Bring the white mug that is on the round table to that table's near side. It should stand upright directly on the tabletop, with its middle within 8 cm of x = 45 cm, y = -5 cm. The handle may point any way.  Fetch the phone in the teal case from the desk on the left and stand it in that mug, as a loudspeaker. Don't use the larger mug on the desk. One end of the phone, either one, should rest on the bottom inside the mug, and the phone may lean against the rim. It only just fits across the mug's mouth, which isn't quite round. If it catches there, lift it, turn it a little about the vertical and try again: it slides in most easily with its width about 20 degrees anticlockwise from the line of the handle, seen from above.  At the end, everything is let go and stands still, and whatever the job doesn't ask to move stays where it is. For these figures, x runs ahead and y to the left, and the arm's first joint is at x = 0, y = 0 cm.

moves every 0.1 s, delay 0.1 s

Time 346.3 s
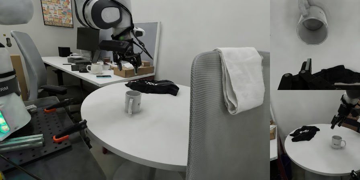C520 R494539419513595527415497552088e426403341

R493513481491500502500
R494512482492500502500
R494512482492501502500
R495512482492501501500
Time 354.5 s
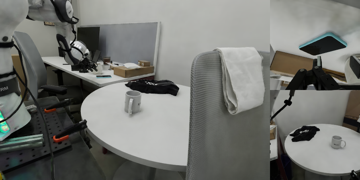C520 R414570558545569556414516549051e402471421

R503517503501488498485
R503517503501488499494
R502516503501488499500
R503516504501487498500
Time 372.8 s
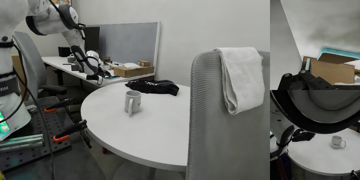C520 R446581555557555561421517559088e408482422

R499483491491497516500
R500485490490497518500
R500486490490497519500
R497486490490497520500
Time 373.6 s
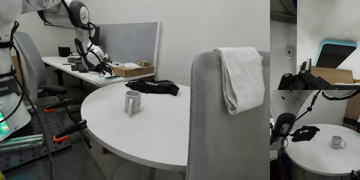C520 R446576554536578551416503554088e421475420

R494491492497499505500
R493492492498499503500
R494491493
R497491493
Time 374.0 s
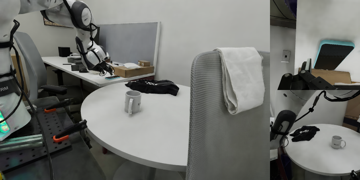C520 R445576554532580551415501553088e424475419

R498490494
R498490494
R498490494
R498490494
R498490494
R498490494
R498491494
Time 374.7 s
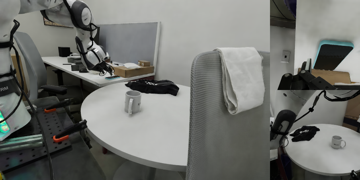C520 R445576554532580551415500553088e424474419

R498495493
R498500493
R499503495
R499505497
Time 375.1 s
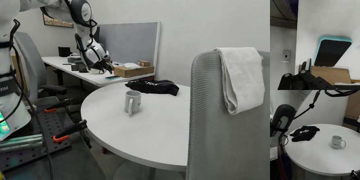C520 R444573553531581550415500553088e424471418

R499505498
R499505499
R499504500
R500503500
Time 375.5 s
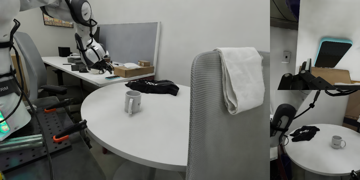C520 R444573552531581550415500553088e424470418

R500503500
R500503500
R499504500
R499504500
R499504501
R499503501
R499503501
R499503501
R501510508503506499500
R503517515504511498500
R503517516505511497500
R503520521505511496500
R504520523506511496500
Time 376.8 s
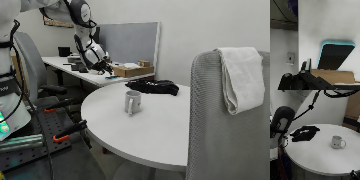C520 R445576552534581548419500558088e422473419

R505517522506509496500
R506515520506507496500
R506514519505505497500
R505510516504503497500
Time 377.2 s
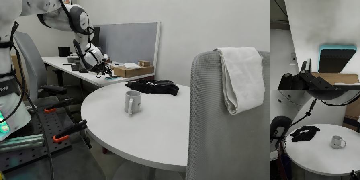C520 R446580555539579547422500563088e420480420

R505510515504502497500
R504510514503502497500
R503510512503501497500
R502511512502501498500
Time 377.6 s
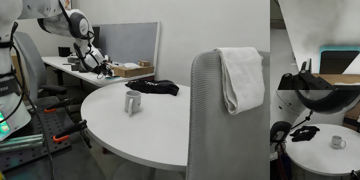C520 R447582557540579547424500565088e419486420

R502512512502501498500
R502511512502501498500
R501508510502500498500
R500506508502500498500
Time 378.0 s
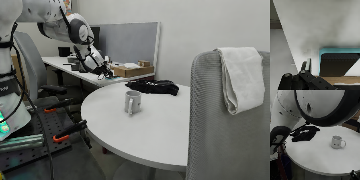C520 R448584558540579547424500565088e419492420

R500504507502500498500
R499503506502501498500
R499503506
R499503505
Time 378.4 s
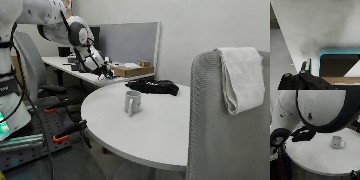C520 R448585559540578548424499565088e418494419

R498503505
R498503505
R498503505
R498504504
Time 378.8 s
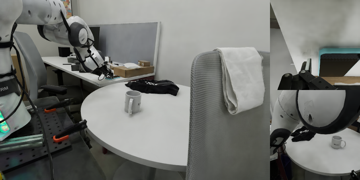C520 R448584559540578548424499565088e418495419

R498504504
R498504504
R498504504
R498503504
R498503504
R498503504
R498503504
R498503504
R499501506
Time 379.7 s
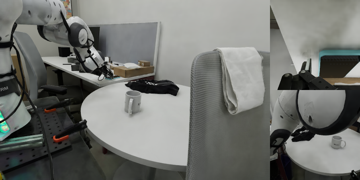C520 R448586558540578547424500565088e418495419

R501496507503500498500
R502494507
R502494505
R503494505
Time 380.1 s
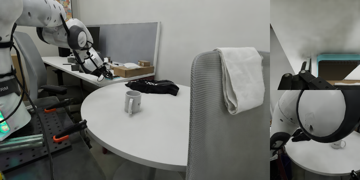C520 R447587559541578548424500565088e417498419

R503494505
R503494505
R503494505
R503494504
R503494504
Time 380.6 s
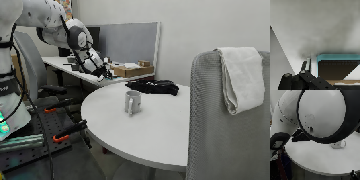C520 R447587559541578548424500565088e417498419

R503494504
R503494504
R503494504
R503494504
R503494504
R503494504
R503495504
R502495504
R501495504
R500495503
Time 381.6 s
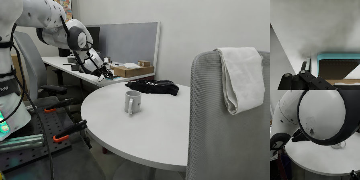C520 R448586559541577548424500565088e417499418

R500495503
R501496502
R501496502
R501496502500500500460
R501496502501500500460
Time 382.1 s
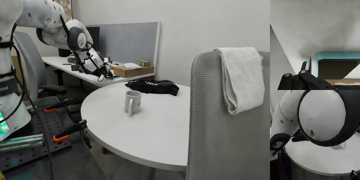C520 R448586560542577548424500565087e417499418

R501496502500500500460
R501499500500500500460
R501499500500500500460
R501499500500500500460
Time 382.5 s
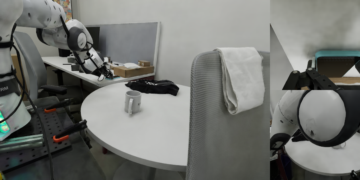C520 R448586560542577549424500565072e417499418

R500499500500500500460
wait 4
R500492498
R500484495
R501468484
R502453474
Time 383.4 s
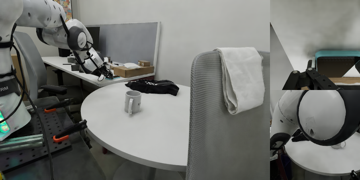C520 R448585560542576549424500565072e417496419

R506439459
R510432445
R508447447497502502490
R508461434494503505490
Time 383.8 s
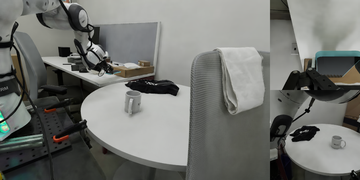C520 R450571557543574552423500564072e419476420

R507471428493503509490
R509474427491504514490
R511472428490505518490
R507473437491504518490
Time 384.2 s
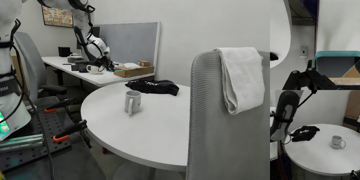C520 R454564544541579545426500568072e423457415

R505473440491503517490
R503475440491503516490
R502476438490503515490
R500479446491502512490
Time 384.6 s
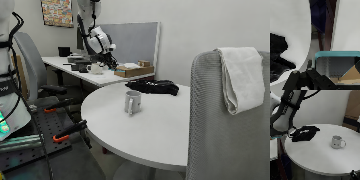C520 R460559531530588538431493572072e432446408

R501478446491502512490
R501477444491503512490
R502476441491503513490
R501477448492502511490
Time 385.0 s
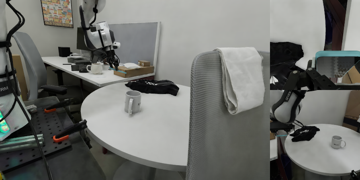C520 R464556519520593530435490575072e439439400

R502477446492502511490
R502477445491503512490
R503476441491503513490
R501478449492502510490
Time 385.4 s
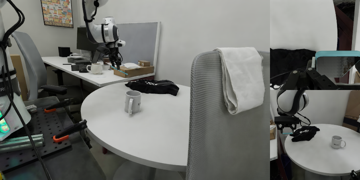C520 R468553508510597523439487579072e444433392

R501477448492502510490
R500477446492502511490
R501476443491503512490
R500478450492502510490
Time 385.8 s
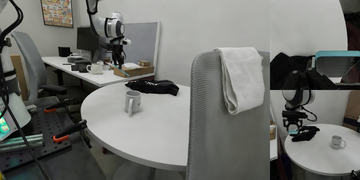C520 R472549497499599517444486582072e448429385

R502478449492502510490
R501479448492503511490
R501478444491503512490
R500480451493502510490
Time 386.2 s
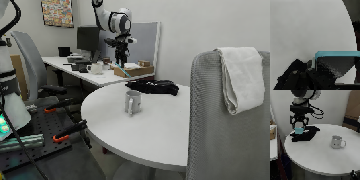C520 R476545486489599511449485585072e450426378

R501479450492502510490
R500478449492503511490
R501477446491503512490
R499479454493503510490
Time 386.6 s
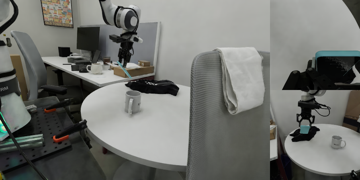C520 R481542474478597505454485588072e452424372

R501478454493503510490
R501477454492503511490
R503475451491503513490
R502477459493503511490
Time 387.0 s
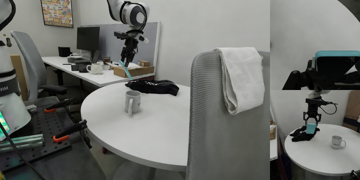C520 R484538462468595499459487590072e453423367

R504477459493503511490
R504477458493504512490
R505475454492504513490
R504478462493503511490
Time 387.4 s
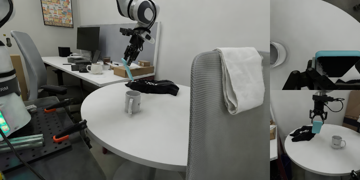C520 R488534450458590494463489592072e455423364

R505479461493504512490
R505479460493504513490
R506478457492505514490
R505481466494504512490
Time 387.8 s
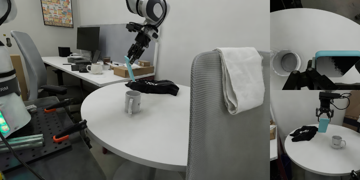C520 R492530438449585490468492594072e457423361

R506481466494504513490
R506480464494504514490
R507478460493505515490
R506481468494505513490
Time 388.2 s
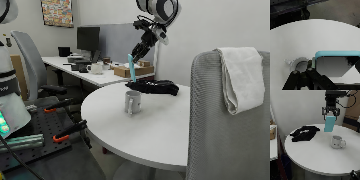C520 R495526427439578486472495596072e460426358

R505483471493506515490
R504484473492506517490
R503491476493505514490
R505497479495504509490
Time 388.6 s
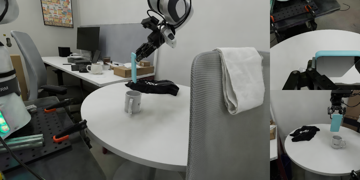C520 R499524416429569484476498597072e464430357

R502504485497503505490
R499505489498502503490
R497504491498501502490
R497501494
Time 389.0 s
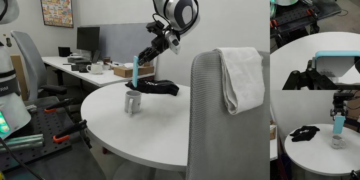C520 R501527412425564485480499598072e468434356

R497501495
R498502496
R498503497
R499505497
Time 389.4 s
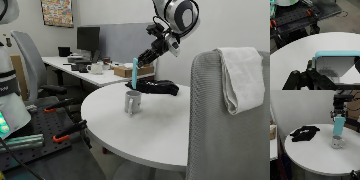C520 R500529412424563485480499598072e469435356

R499506497
R499505496
R499503496
R499500496
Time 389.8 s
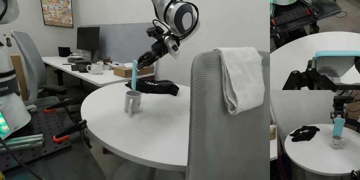C520 R500531412423563486481499598072e469436356

R499498496
R500497496
R500497496
R499497496
R499497496
R499497496
R499496496
R499496496
R499496497
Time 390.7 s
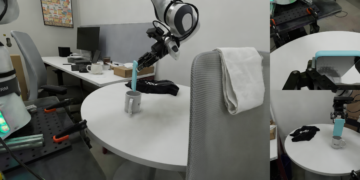C520 R500532412424563486481499598072e470437356

R499496497
R499496497
R499499497
R499502497
R499503497
R498505498499499498490
R498508498
